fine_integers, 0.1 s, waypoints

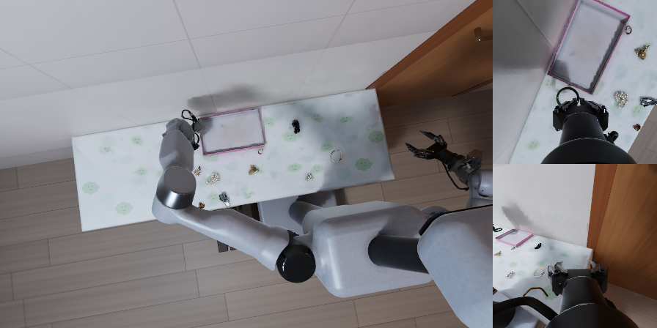R 288 -438 231, 71 33 -62, 40 -92 -3, 88. L 440 508 77, 0 0 -100, -91 -42 0, 9. Camera 212 297 1284, 8 -2 -100, -17 -99 0
28801,-43778,23075,-26018,-5170,-12558,8780,43998,50773,7729,-26463,16913,16,872

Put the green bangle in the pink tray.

28801,-43778,23075,-26018,-5170,-12558,8780,44046,50073,7791,-26444,16932,49,414
